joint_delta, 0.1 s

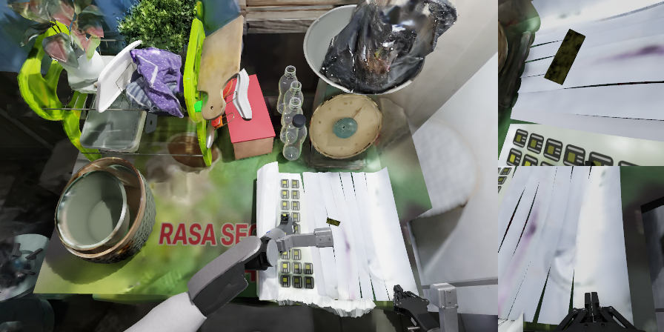R joints -74 25 30 -117 35 6 19, 193 -386 43, 73 13 -68, 9 -99 -9, 0. L joints -11 9 56 -93 38 46 -31, 381 -114 15, 49 -42 -76, -87 -19 -46, 0. Camera 143 6 892, 45 2 -89, 2 -100 -2

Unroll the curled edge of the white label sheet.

R512500514514497511519500 L505504500508498503498501
